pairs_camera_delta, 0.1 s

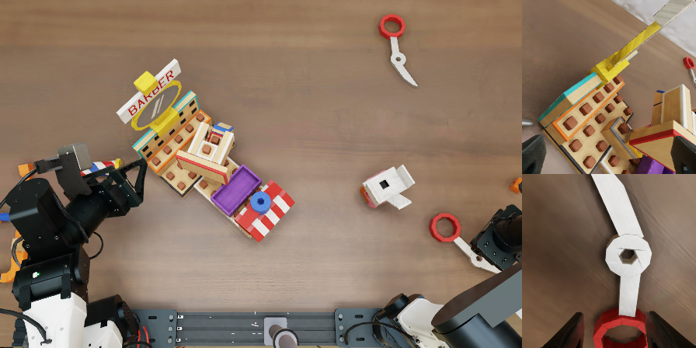R 423 130 838, 0 26 96, -71 68 -19, 41. L -234 -9 761, 35 -64 68, 82 -13 -55, 79. Camera 896, 1 -29 -96

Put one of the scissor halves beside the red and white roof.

R: position x=-6 y=+6 z=-3 rotation rx=-1.5 ry=-1.0 rz=+0.3 grip=+1 | L: position x=+0 y=+0 z=+0 grip=+1
